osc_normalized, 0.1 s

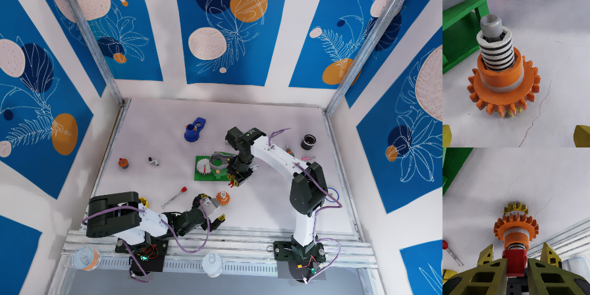R 236 -42 131, -26 24 -94, -71 -71 2, 12. L 150 33 46, 61 -64 -47, -74 -67 -6, 88. Camera -165 18 991, 55 0 -84, 4 -100 3

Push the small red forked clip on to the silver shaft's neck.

[-0.010, 0.016, -0.002, 0.000, 0.000, 0.000, 1.00, 0.002, -0.005, -0.006, -0.022, -0.006, 0.018, -0.91]
